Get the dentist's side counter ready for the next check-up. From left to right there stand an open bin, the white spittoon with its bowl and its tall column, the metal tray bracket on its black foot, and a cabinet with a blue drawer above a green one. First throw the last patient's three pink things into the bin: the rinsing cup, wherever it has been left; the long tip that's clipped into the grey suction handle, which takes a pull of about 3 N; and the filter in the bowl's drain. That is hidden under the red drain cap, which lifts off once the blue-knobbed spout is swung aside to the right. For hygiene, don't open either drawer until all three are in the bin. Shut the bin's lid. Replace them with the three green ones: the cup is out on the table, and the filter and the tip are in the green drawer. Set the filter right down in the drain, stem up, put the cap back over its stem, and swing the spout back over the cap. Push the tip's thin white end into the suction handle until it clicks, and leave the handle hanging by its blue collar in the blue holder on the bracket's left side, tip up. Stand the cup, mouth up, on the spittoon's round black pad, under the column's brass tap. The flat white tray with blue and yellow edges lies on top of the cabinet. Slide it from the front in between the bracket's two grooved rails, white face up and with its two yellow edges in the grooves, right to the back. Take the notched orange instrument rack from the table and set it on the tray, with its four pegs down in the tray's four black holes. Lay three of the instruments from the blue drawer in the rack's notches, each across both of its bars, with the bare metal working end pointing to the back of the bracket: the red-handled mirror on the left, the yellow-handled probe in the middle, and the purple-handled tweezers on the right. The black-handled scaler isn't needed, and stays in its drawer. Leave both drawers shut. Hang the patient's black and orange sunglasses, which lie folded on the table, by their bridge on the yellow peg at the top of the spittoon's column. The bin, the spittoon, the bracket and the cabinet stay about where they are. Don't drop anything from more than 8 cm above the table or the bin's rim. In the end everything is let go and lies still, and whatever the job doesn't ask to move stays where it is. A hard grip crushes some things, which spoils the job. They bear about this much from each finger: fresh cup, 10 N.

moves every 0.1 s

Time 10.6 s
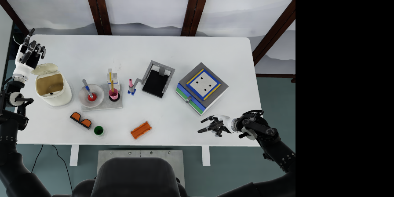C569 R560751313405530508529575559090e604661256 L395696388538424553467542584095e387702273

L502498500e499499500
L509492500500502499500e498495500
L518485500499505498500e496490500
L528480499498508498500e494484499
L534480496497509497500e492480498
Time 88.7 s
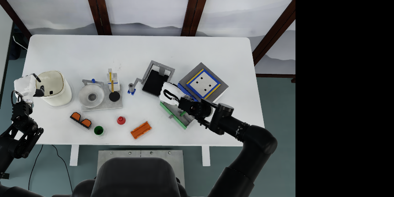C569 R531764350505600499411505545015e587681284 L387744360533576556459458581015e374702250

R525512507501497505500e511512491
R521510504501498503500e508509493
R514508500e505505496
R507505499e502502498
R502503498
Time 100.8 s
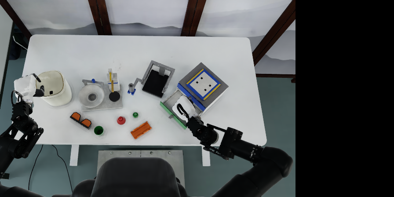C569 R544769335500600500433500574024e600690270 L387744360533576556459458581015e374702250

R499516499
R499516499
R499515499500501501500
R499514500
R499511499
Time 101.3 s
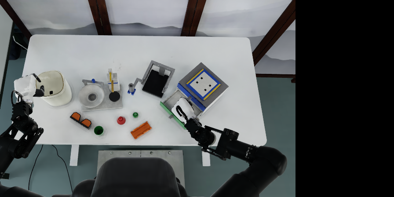C569 R544775335500600500434500575024e598694271 L387744360533576556459458581015e374702250

R500509499
R500509500
R500508499
R499505499
R499503500
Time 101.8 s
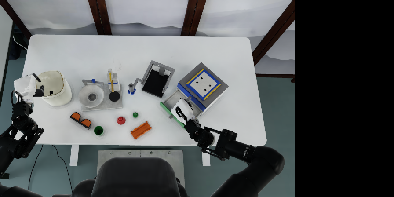C569 R544778335500600500434500575024e597696271 L387744360533576556459458581015e374702250

R500502500500500500473
R500501499500500500473
R500501499500500500493
R500501499500500500493
R500500500500500500493
R500500499
hold
R500494500
R500488500
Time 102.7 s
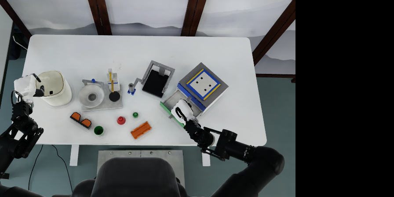C569 R544778334500600499434500575011e597695271 L387744360533576556459458581015e374702250

R500485502
R501484503
R501484503
R501484503
R501490503
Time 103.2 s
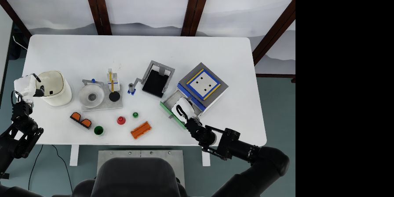C569 R544772334500600499434500575011e599692271 L387744360533576556459458581015e374702250

R501495503
R500498502
R500498502
R501498502
R500498502
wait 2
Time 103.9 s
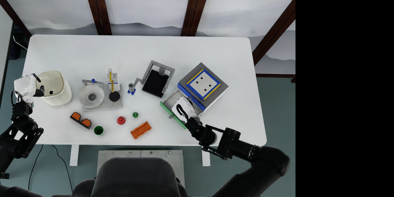C569 R544771335500600500434500575011e599692271 L387744360533576556459458581015e374702250

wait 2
R498499501e499500501
R492498504498502504493e497503503
R482496509497504509493e494506505
R473495512495506513493e491510508
R464493512493508518493e488513510
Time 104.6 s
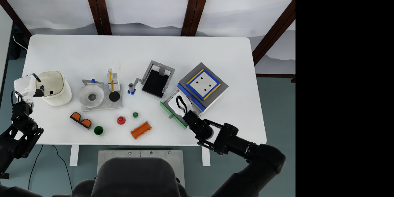C569 R536768340484599495441495581011e596694273 L387744360533576556459458581015e374702250

R456490514492509521493e486516511
R449485515491509525493e483518512
R444480514489509529493e481519511
R443473514488509531493e480519511
R442468513487509533493e478519510
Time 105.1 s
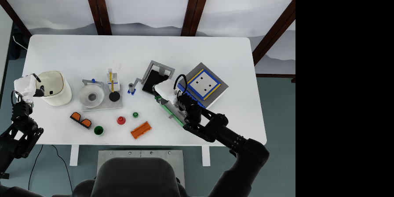C569 R511755349436576486463486592011e588702278 L387744360533576556459458581015e374702250

R444463513486508534493e478519509
R450459513486508534493e477519508
R458458512486507533493e478517506
R465461511487506531493e480516504
R473464511489505528493e482514503
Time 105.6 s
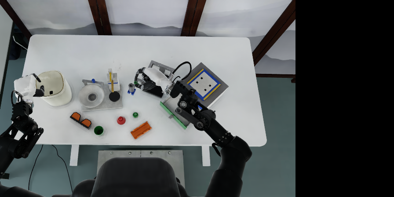C569 R490731357403522486484492598011e578710282 L387744360533576556459458581015e374702250

R480470509491504523493e485511502
R488479507493503517493e489508501
R493489504495502510493e493505501
R497497501498501504493e497503500
hold
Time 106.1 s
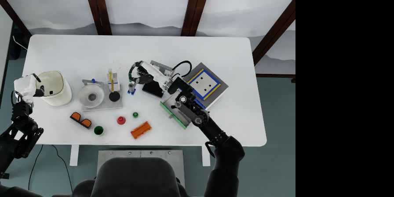C569 R485723359401500489489498599011e574713282 L387744360533576556459458581015e374702250

hold
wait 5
R500506500
R500511500
R500514500
R500509500
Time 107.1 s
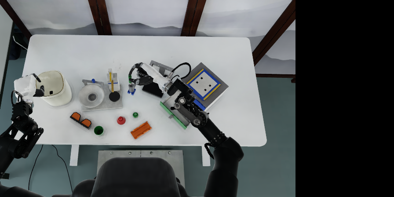C569 R485726359401499489489498599011e573714282 L387744360533576556459458581015e374702250

R500508500499500499493
R500509500
R500510500
R500510500
R500508500
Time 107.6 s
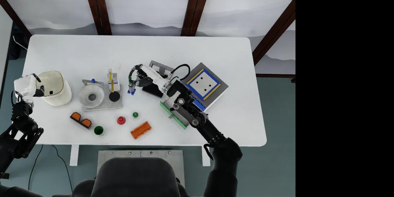C569 R485730359401500488488498599011e573715281 L387744360533576556459458581014e374702250

R500507500
R500507500
R501507500
R501506500
R501506500
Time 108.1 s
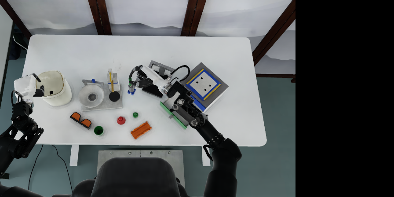C569 R485732359401500488488498599011e572716281 L387744360533576556459458581014e374702250

R500506500
R500506500
R500505500
R500505500
R500505500
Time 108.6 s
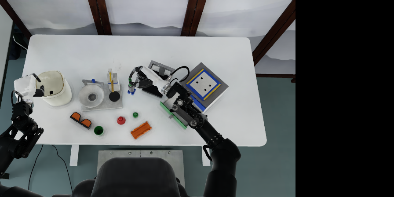C569 R485734359401499489489498599011e572716281 L387744360533576556459458581014e374702250

R501505500
R501506500
R501507500
R500507500
R500507500
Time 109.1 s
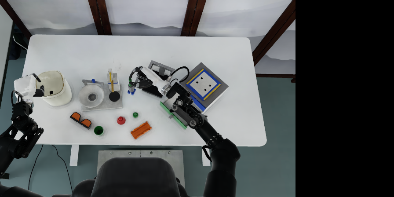C569 R485735360401499489489498599011e571717281 L387744360533576556459458581014e374702250

R500507499
R501504500
R501505500
R501505499
R500505499
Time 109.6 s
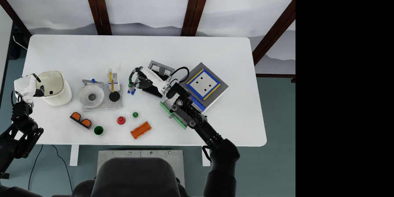C569 R485735360401499489489498599011e571717281 L387744360533576556459458581014e374702250

R500505499
R500505499
R501505499
R501505499
R501505499
R501505499
R501505499
R501505499
R501505499
R501505499
R501505499
R501504499
R501504499498500499528
R501505500498500499528
R501503500499500499518
R500496501
R499496501
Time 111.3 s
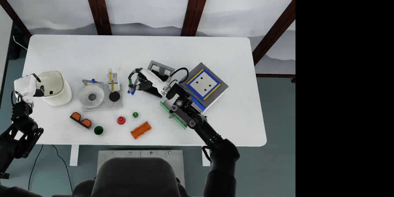C569 R485737359401500488488500599029e571717281 L387744360533576556459458581014e374702250

R500497501
R500498501
R504499501
R508499501
R510500501
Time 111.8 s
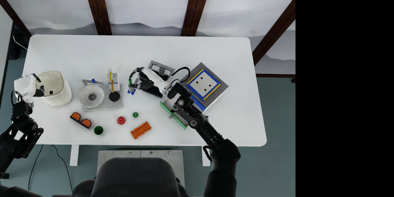C569 R487737360401500489489499599029e572717281 L387744360533576556459458581014e374702250

R508501501
R506501500
R506502500
R507502500
R506501500
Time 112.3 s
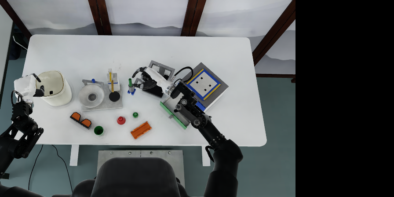C569 R489736360401500489489499599029e574716280 L387744360533576556459458581014e374702250

R506501501
R505501500
R505502500
R504502500
R504501500
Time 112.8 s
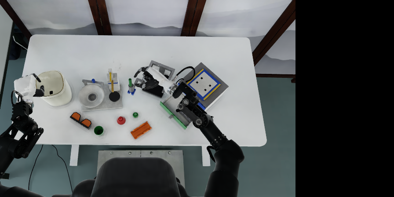C569 R491736360401500489489499599029e575716280 L387744360533576556459458581014e374702250

R504501500
R503502500
R502497499
R501493500
R501494500
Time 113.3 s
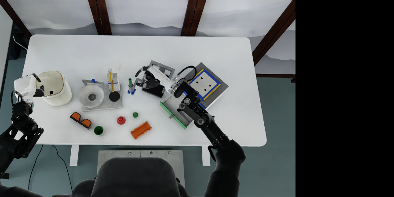C569 R492735360401500489489499599030e576715280 L387744360533576556459458581014e374702250

R500497499
hold
hold
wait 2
R500499496502497497500e503496501
R501497486507491488500e511486503
